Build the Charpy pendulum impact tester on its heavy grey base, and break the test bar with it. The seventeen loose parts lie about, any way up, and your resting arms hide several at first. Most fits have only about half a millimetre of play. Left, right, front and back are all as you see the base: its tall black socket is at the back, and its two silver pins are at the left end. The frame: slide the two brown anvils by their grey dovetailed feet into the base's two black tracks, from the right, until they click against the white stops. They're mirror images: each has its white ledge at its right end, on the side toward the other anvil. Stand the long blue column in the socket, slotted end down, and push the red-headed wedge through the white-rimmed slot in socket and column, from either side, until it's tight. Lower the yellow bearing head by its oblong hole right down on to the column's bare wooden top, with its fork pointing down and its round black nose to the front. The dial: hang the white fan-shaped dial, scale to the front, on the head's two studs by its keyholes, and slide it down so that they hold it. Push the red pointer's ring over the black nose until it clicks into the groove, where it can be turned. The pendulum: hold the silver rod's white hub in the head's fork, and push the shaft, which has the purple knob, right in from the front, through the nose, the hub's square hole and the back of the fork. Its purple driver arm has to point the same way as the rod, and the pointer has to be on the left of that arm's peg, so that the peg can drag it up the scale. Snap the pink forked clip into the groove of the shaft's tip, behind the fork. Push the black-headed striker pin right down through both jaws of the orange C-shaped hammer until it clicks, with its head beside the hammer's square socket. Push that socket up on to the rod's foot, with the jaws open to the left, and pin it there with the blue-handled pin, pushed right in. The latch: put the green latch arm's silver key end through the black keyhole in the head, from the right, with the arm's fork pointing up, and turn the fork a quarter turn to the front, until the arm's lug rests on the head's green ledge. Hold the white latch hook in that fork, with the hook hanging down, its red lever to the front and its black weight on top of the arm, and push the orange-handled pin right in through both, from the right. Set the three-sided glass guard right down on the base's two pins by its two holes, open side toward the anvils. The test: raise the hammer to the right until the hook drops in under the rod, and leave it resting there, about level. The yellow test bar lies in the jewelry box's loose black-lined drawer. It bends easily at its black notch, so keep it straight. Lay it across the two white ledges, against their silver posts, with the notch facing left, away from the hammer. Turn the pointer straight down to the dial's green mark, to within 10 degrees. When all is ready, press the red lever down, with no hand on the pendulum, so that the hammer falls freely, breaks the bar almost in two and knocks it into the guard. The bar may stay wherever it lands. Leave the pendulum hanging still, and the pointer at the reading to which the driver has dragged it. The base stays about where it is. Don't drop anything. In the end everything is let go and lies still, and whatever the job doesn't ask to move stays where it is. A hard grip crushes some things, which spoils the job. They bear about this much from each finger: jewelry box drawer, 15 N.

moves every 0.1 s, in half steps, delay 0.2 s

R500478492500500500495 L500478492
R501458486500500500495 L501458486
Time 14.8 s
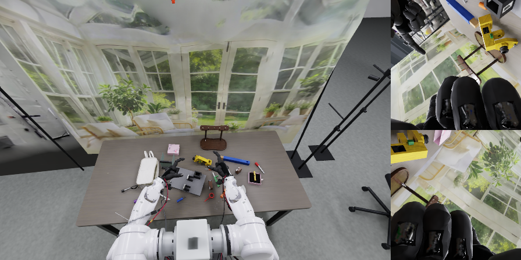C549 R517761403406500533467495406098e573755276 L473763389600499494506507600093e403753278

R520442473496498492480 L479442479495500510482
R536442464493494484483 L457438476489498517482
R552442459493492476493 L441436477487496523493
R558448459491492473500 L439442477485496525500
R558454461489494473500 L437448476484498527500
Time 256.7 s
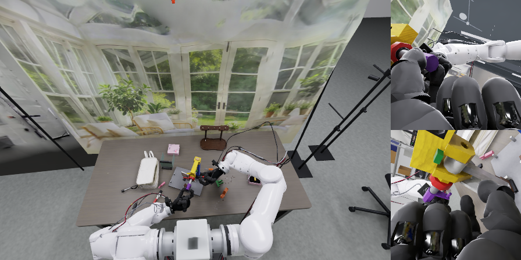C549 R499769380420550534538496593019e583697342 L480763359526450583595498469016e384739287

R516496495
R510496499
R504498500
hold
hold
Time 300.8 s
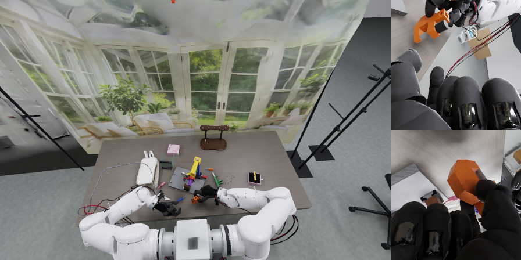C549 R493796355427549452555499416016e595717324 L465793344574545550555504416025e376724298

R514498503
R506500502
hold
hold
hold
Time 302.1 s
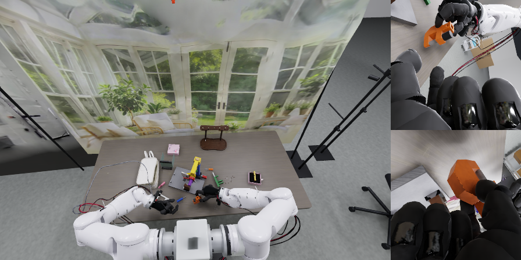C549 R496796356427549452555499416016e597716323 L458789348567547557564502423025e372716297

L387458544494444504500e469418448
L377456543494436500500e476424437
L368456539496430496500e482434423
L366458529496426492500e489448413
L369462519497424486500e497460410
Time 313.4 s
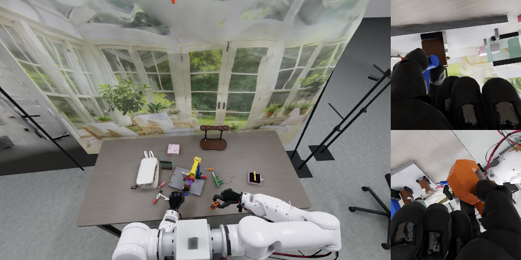C549 R523767337426548453554500416016e616692287 L473795362550574545486455588012e410750248

R547456487502516500490 L524480505524520505492
R540468492500514498490 L518484505520516503492
R540466494500516500490 L520486505520516503492
R547458491500518500490 L524482505524520503492
R540468492500516500490 L520486503518516503492
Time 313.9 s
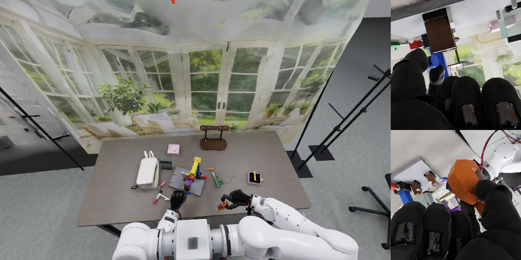C549 R533758334422548460545500411016e615685269 L477792363554567551500440580012e408751253

R540468492500516500490 L518486505518516503492
R549458489500520500490 L526480505524522503492
R541468490500516498490 L518484505520516503492
R542470494500518498490 L510494503508506502492
R550462495500524500490 L506498498
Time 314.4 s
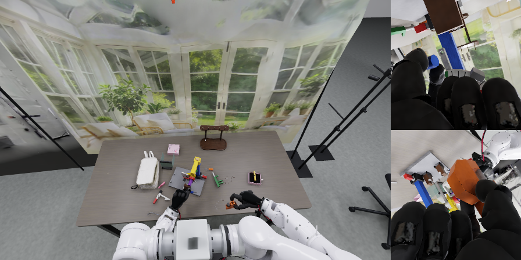C549 R544749332417548472532500405016e609677253 L481788364560559553513427567012e407752258

R540472496500520498490 L506496498
R528488510500524500490 L504494498
R523494523500534500490 L504496498
R508516537500536500490 L504498498
R485536545500534502490e519516521
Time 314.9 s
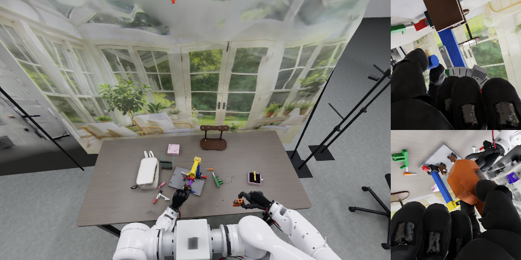C549 R553743333413549489513501401016e603672244 L482788365561559554514426565012e407752260

R480526529500518502490e521514523
R473528524500512502490
R472540538500518500490
R470530528500512502490
R468528528500510504490
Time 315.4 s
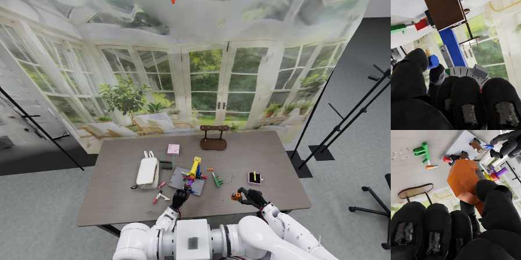C549 R552749342413549509490501400016e605674246 L482788364561559554515426565012e407752260

R472538540500518502490
R472532528500512502490
R468532526500510502490
R470542538500514500490
R470532526498508500490
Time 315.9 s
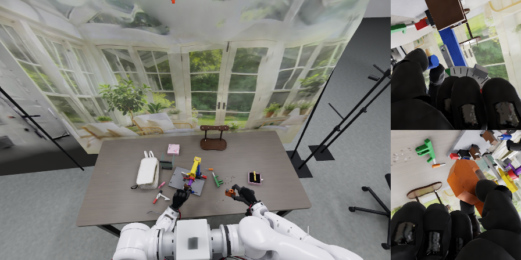C549 R545758351415548522475502403016e613684261 L482788364561559554514425565012e407752260

R465534522498502500490
R462542532500506500490
R465536522
R461536520
R460544528500502500490
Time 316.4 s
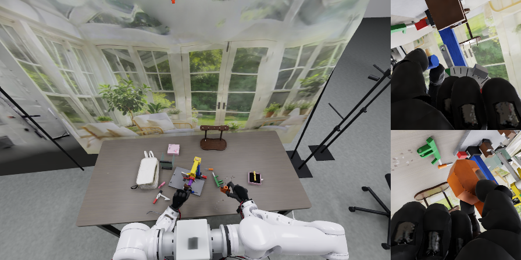C549 R539767359418548529467501406016e616692283 L482788364561559554514425565012e407752260

R463536518
R459538514
R460546526
R463536518
R461536518
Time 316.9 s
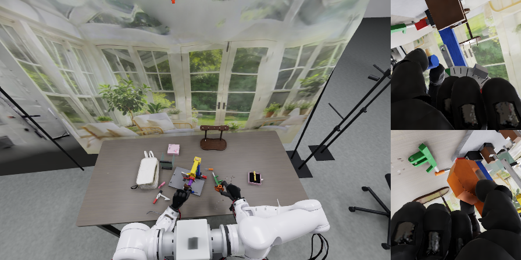C549 R531776365418548531466501406016e612699305 L482788364561559554514425565012e407752260

R460544526
R465534520
R467532518
R469536520
R465534520
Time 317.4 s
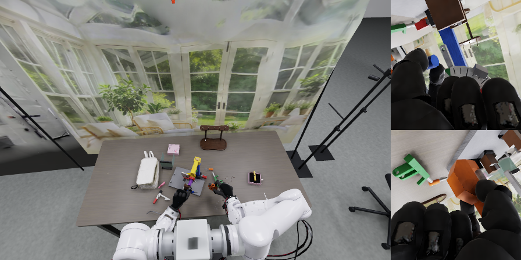C549 R522785371418548530467501406016e604708318 L482788364561559554514425565012e407752260

R479520511e488526501
R483516509e492524496
R487518509
R485520509
R486516507
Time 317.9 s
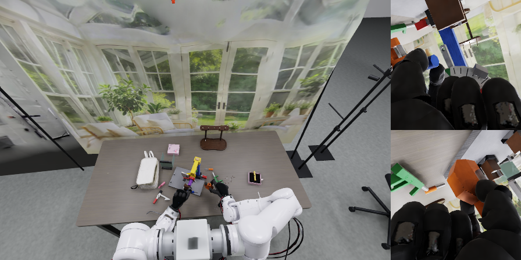C549 R516791375418548530467501406016e599714322 L482788364561559554514425565012e407752260

R490512507
R490510507
R490510507
R490510505e496516494
R492508506e499516490
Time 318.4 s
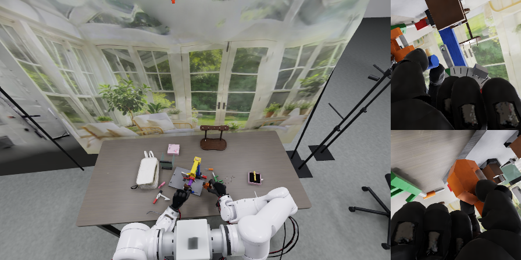C549 R513795376418549530467501406015e596717324 L482788364561559554514425565012e407752260

R498506502
hold
hold
hold
hold
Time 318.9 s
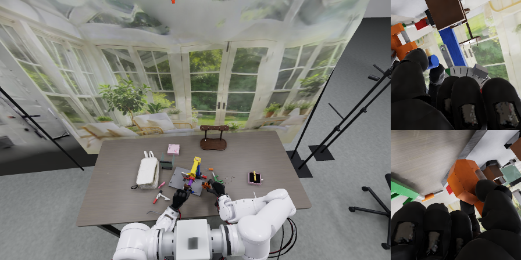C549 R512796377418548530467501406015e595720323 L482788364561559554514425565012e407752260

R496502502
R490504503
R488504503
R488502503
R488504505
R488502503
R488502503
R488504505
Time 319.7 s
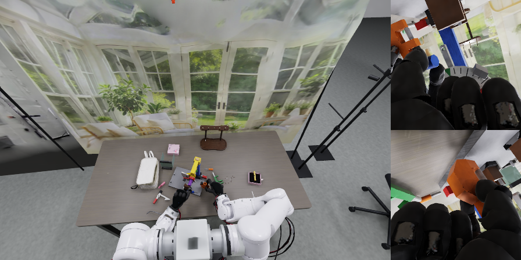C549 R509797378418549530467502406015e593721324 L482788364561559554514425565012e407752260

R490502505500498500490e498510494
R488502503e498510494
R490504505
R490504503
R488502503
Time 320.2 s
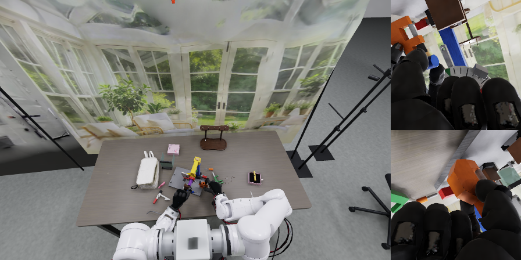C549 R507797379418549529468502405015e592723324 L482788364561559554514425565012e407752260

R488504503
R488502503
R488504503
R488504505
R488502503
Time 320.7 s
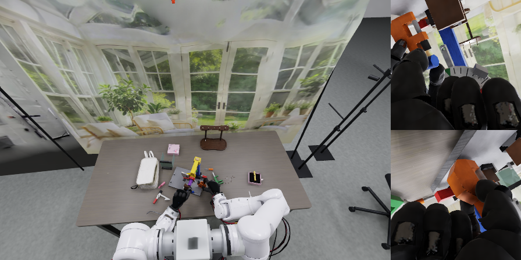C549 R504798380418549529468502405015e590724325 L482788364561559554514425565012e407752260

R488502503
R486504503
R488504503
R488502503
R488500505
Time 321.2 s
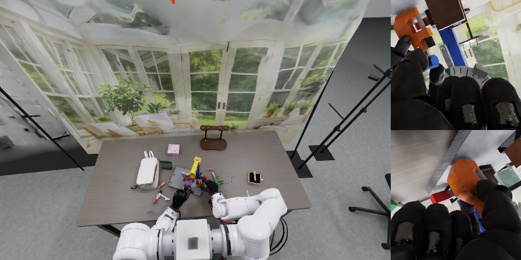C549 R502799381418549529468502405015e588725326 L482788364561559554514425565012e407752260

R488500503
R488500503
R486500503
R488500503
R488500503
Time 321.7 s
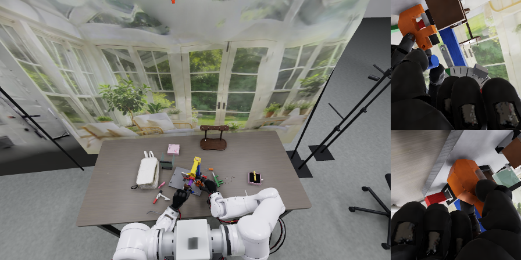C549 R499799382418549529468502405015e586727327 L482788364561559554514425565012e407752260

R486502505
R486500503
R488500503e496508496
R488500503
R488500503
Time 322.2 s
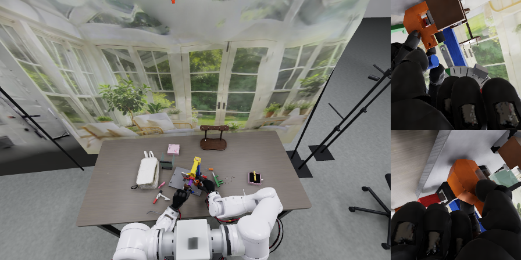C549 R496799383418549529468502405015e584728328 L482788364561559554514425565012e407752260

R486500503
R486502503
R488500503
R488500503
R486500503
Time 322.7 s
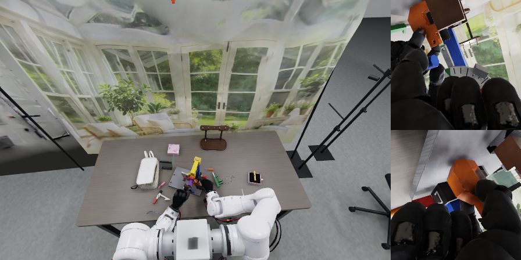C549 R494799384418549529468502405015e583729328 L482788364561559554514425565012e407752260

R488500503
R492500502
hold
hold
hold
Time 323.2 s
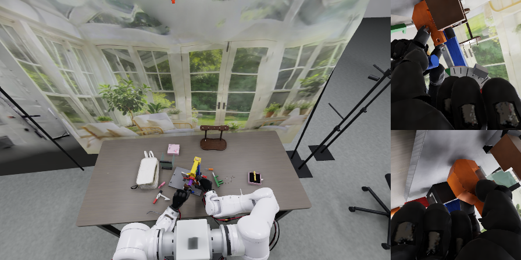C549 R491799385418549529468502405015e581730328 L482788364561559554514425565012e407752260

hold
R498500498498496502490
R496498496498494502490
R500494500
R498494500
R498494500
R500494498
R500494500
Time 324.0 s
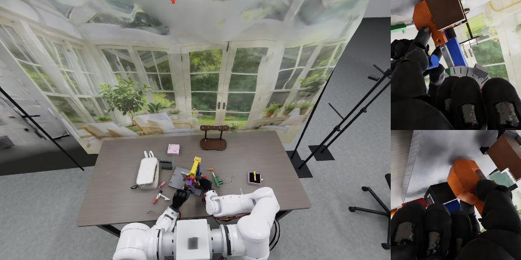C549 R491798385417548527470500405015e582729329 L482788364561559554514425565012e407752260

R500496500
R500496500
R500494500
R500492500
R500490500
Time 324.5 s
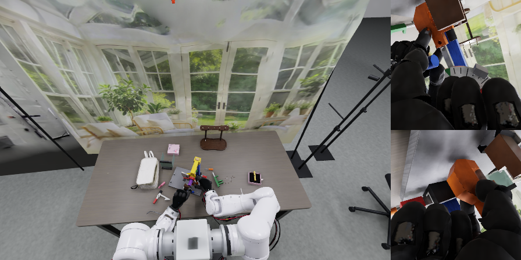C549 R491797385417548527470501405015e582728329 L482788364561559554514425565012e407752260

R502490500
R502488502
R500490502
R500492502
R500494500
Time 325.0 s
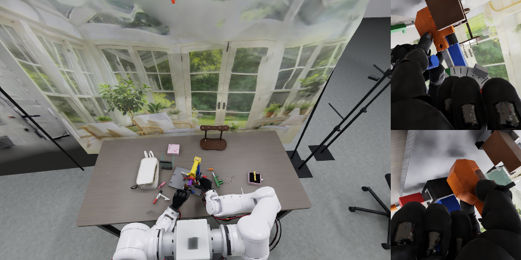C549 R491796384417548527470501405015e583728329 L482788364561559554514425565012e407752260

R500492500
R500492500
R500492502
R500494502
R500492502
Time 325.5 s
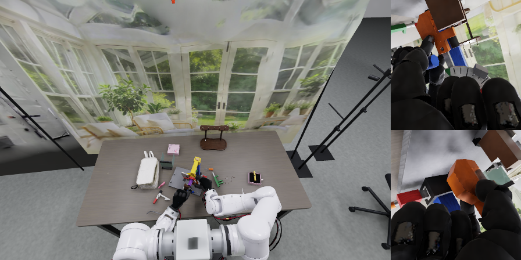C549 R491794384417548527470501405015e583727329 L482788364561559554514425565012e407752260

R500494500
R500496500
hold
hold
hold
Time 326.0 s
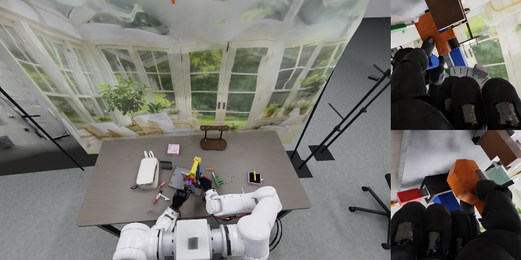C549 R491793384417548526470500405015e584726329 L482788364561559554514425565012e407752260

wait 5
R516496495497500486490
R531494490492500471490
R537490488488500467490
R537486488488500467490
R533484490490500471490
R527486491491500475490
R520488493493500480490
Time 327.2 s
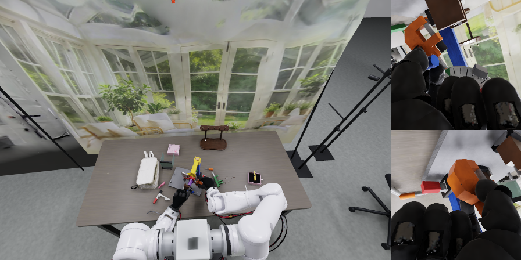C549 R497792382429567522470500405015e588720330 L482788364561559554514425565012e407752260

R512492497497500490490
R510492497498500492490
R512494497497500488490e495476516
R512492497495500488490e493470520
R508490498497498488490
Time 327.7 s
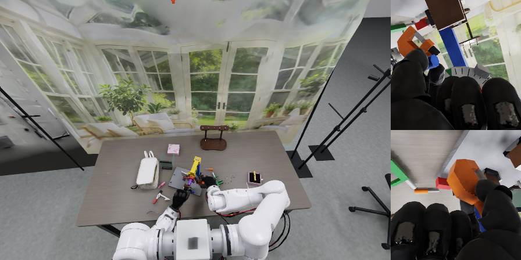C549 R503790380441579518469499405015e590714332 L482788364561559554514425565012e407752260

R510492495497498486490
R506494496499500490490
R502496498
Re493488510
Re493488510
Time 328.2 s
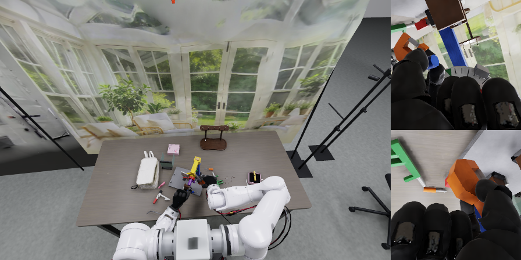C549 R505788379449585515470499405015e589709334 L482788364561559554514425565012e407752260

hold
hold
hold
hold
hold
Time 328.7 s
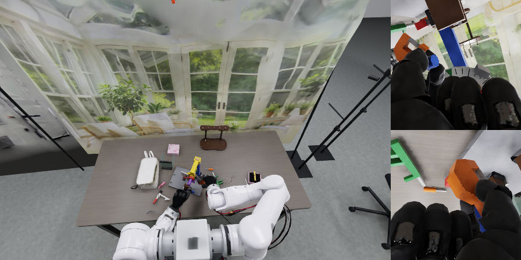C549 R505788379449585515470499405015e589708335 L482788364561559554514425565012e407752259

L472486498496500492492
L446472497491498485492
L448478499493498490492
L452476497493498490492
L442470497491498485492
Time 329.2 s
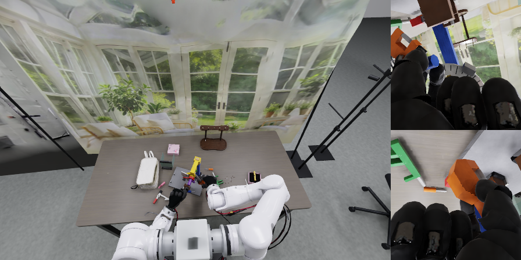C549 R505788379449585515470499405015e588708336 L476785364564556552509427568012e403750258

L450476497495498490492
L450476497495500490492
L442472495491500485492
L450476497494498492492
L452476495495498490492
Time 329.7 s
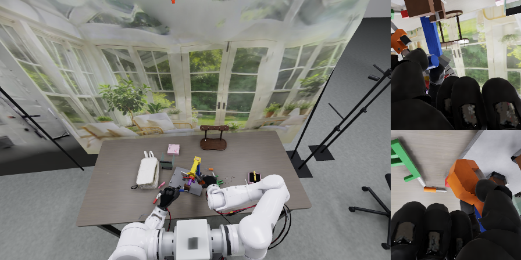C549 R505788379449585515469499405015e588708336 L466779363570553549501431572012e397745254

L444470495491498485492
L450476499493498490492
L452476497493500490492
L442472495489500485492
L452476497491498489492
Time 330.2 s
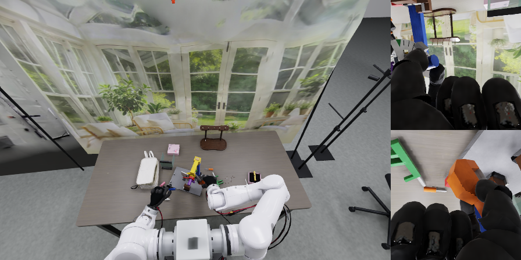C549 R505788379449585515469499405015e588708336 L452772363575547546492437577012e389737251

L452476495487498487492
L444470493481500479492
L454476495487500487492
L462480496483500487492
L458476494473500478492
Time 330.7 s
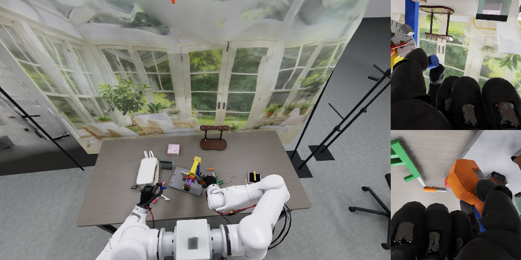C549 R505788379449585515469499405015e588708336 L439765362581541542482449584012e383728248

L456472494471500478492
L462474492469502480492
L472478492469502480492
L476480493469502480492
L486486493467502480492
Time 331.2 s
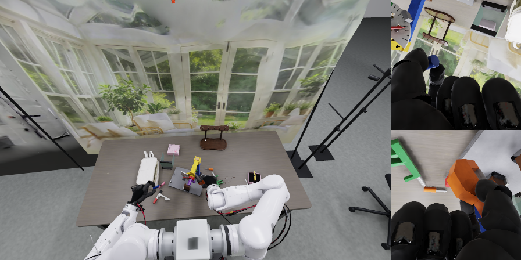C549 R505788379449585515469499405015e588708336 L429759361589533533475475594012e377716245

L490488495467502482492
L498492494467502484492
L502494494467500484492
L510496497467500484492
L516496497467502484492
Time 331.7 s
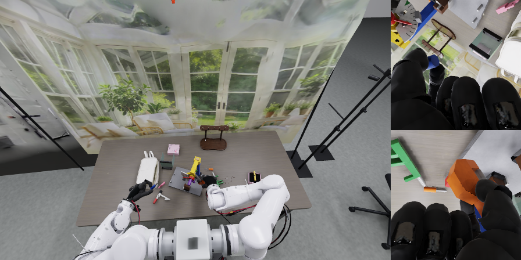C549 R505788379449585515469499405015e588708336 L426757359594525523474509596012e375708244

L524500497467502484492
L528504498467500486492
L536506496465500486492
L542506496465500486492
L548510499467500488492
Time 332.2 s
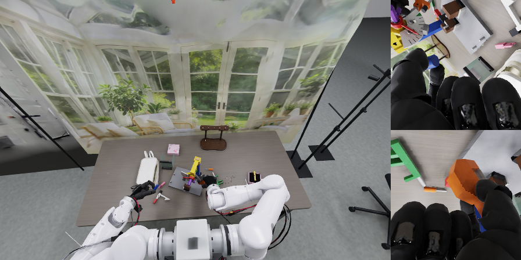C549 R505788379449585515469499405015e588708336 L431758358597517517477542588012e372706247

L554514497465500488492
L562518496465500488492
L566522498465500490492
L570526498468498492492
L570526498472498496492
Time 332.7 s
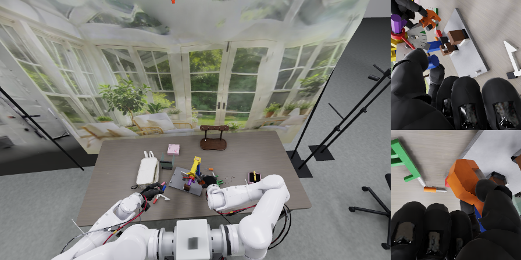C549 R505788379449585515469499405015e588708336 L444762358598511515482571568012e368706258

L550520495480500499492
L556516501482498497492e528598504
L568518502480496495492
L556510503484498493492
L554512505484498495492
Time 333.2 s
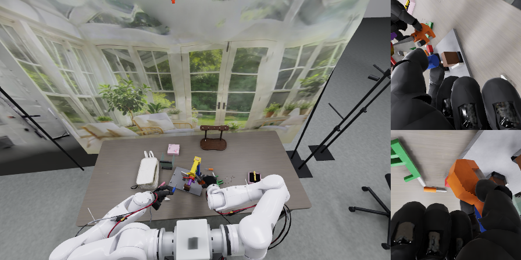C549 R505788379449585515469499405015e588708336 L456768357598512516481584552012e367712271

L560522503480496497492
L554516501486496495492
L554516503484496495492e534546532
L560524501478496497492e544552541
L552518501484498497492
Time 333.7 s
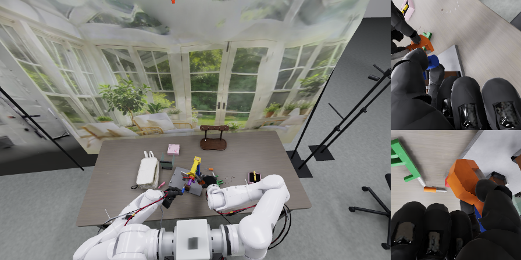C549 R505788379449585515469499405015e588708336 L470772357598511517483591538012e378732274

L554518501484498497492
L558526501480496499492e527520558
L550520501486498499492
L540518508490498499492
L537518510488498497492
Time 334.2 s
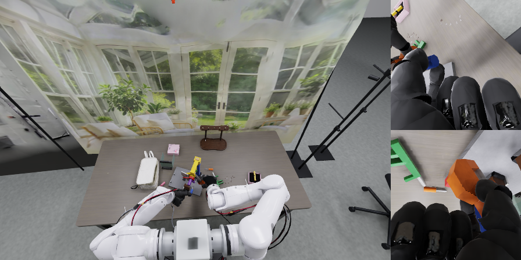C549 R505788379449585515469499405015e588708336 L484779357597512519484597520012e388742285

L535518512490498497492e522508541
L527514512492498500492e514500539
L516510507
L509506511
L505508512e492484530
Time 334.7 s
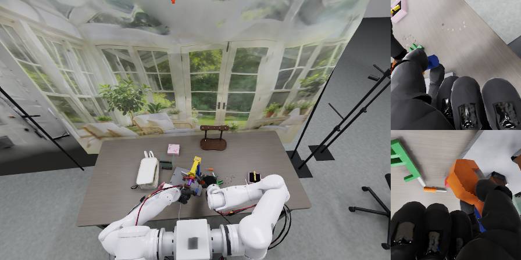C549 R505788379449585515469499405015e588708336 L492782360597513520485598511012e392744294

L505506514e488478537
L501508514
L503508514
L505508512
L503506510e490476533
